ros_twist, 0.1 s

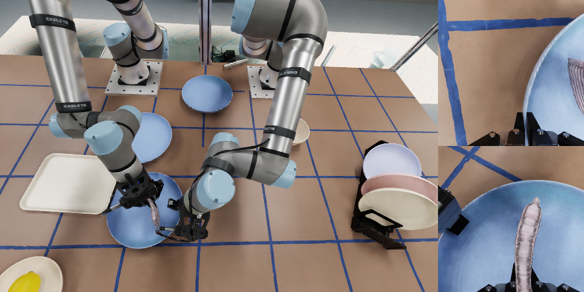R 672 -166 50, 34 19 -92, 50 -86 1, 6. L 686 -69 34, -4 -36 -93, -9 -93 36, 5. Camera 813 17 707, -50 6 -87, 2 100 6

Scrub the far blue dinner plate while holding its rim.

right_twist: {linear: {x: -0.052, y: -0.016, z: 0.001}, angular: {x: 0.00, y: 0.00, z: 0.00}}
right_gripper: {position: 0.000}
left_twist: {linear: {x: 0.000, y: 0.000, z: 0.000}, angular: {x: 0.00, y: 0.00, z: 0.00}}
left_gripper: {position: 0.000}
